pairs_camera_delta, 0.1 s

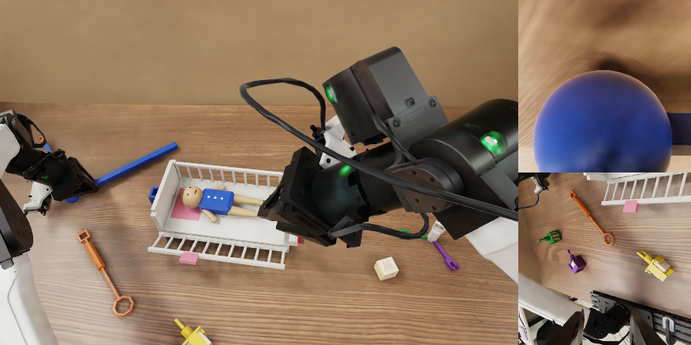R 19 51 445, -61 30 73, 74 54 40, 26. L -380 30 852, 41 31 86, -59 -63 51, 14. Camera 703, -4 -60 -80

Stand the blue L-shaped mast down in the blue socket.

R: position x=-2 y=+3 z=+3 rotation rx=+0.2 ry=+0.1 rz=-0.6 grip=-1 | L: position x=-2 y=-9 z=-7 rotation rx=+0.8 ry=-0.3 rz=+0.2 grip=-14
